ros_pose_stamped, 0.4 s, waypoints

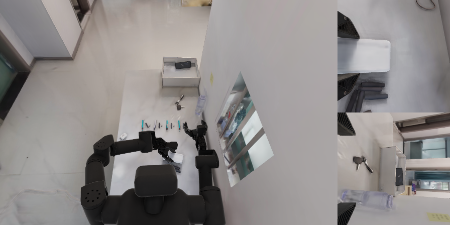R 594 -228 217, 96 14 -24, 15 -99 0, 108. L 394 -85 27, -10 -50 -86, -98 21 0, 63. Camera -86 -49 1313, 56 0 -83, 1 -100 1
right_pose: {position: {x: 0.5937, y: -0.2279, z: 0.2173}, orientation: {x: -0.784, y: -0.057, z: -0.616, w: 0.046}}
right_gripper: {position: 0.1080}
left_pose: {position: {x: 0.3935, y: -0.0853, z: 0.0273}, orientation: {x: 0.608, y: -0.749, z: 0.167, w: 0.204}}
left_gripper: {position: 0.0628}

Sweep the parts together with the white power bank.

left_pose: {position: {x: 0.4097, y: -0.0856, z: 0.0254}, orientation: {x: 0.610, y: -0.748, z: 0.166, w: 0.202}}
left_gripper: {position: 0.0611}
